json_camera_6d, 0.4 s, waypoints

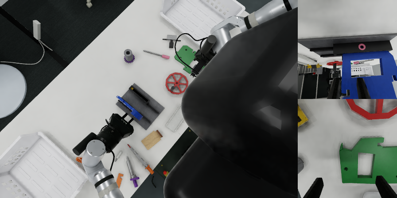R 291 -188 922, 0 19 98, -79 -60 12, 91. L -99 92 831, 46 -48 75, -77 -64 6, 29. Camera 932, 0 -19 -98
{"right": {"position": [0.291, -0.188, 0.922], "rotation": [-0.611, 0.778, -0.146, -0.791, -0.600, 0.118], "gripper": 0.091}, "left": {"position": [-0.099, 0.092, 0.831], "rotation": [-0.450, 0.599, 0.662, -0.766, -0.640, 0.058], "gripper": 0.029}}

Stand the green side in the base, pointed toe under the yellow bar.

{"right": {"position": [0.291, -0.185, 0.939], "rotation": [-0.613, 0.775, -0.154, -0.790, -0.602, 0.117], "gripper": 0.061}, "left": {"position": [-0.099, 0.092, 0.831], "rotation": [-0.451, 0.598, 0.662, -0.765, -0.641, 0.059], "gripper": 0.029}}
